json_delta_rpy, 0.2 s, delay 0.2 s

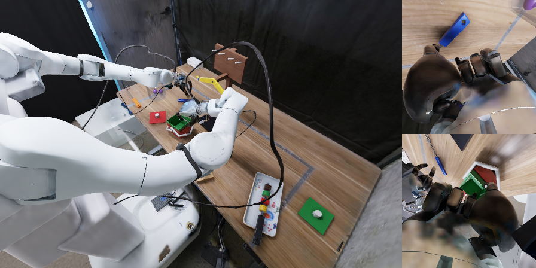R 468 32 121, 5 29 -96, 16 -95 -28, 32, tips -23 -141 244, -22 -184 245, -5 -142 145, 21 -138 143, 37 -147 131. L 665 276 71, 14 -13 -98, 69 72 0, 50, tips -46 138 233, -47 199 231, -20 155 132, 0 156 130, 15 166 116. Camera 142 -497 750, 40 50 -76, 77 -64 -1

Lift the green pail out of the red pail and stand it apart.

{"right": {"position": {"x": -1.0, "y": 2.5, "z": -4.8}, "rotation": {"roll": 0.1, "pitch": 0.0, "yaw": -0.1}, "grip": 0.32}, "left": {"grip": 0.52}}
